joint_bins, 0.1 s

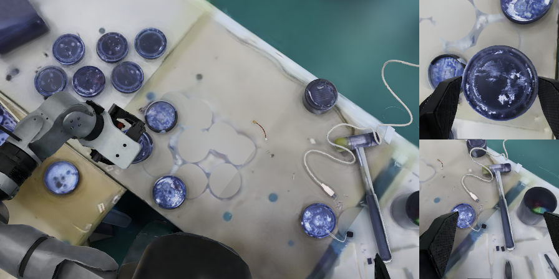R joints 25 -40 -72 -45 31 70 69, 165 -281 189, 76 31 -57, 36 -93 -3, 78. L joints -23 81 -27 -5 -10 -13 -68, 221 189 70, 4 -45 -89, -93 31 -20, 64. Camera 91 1 973, 20 6 -98, 30 -95 0

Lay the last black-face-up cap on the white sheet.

128 128 128 128 128 128 128 237 137 131 133 128 119 140 140 123
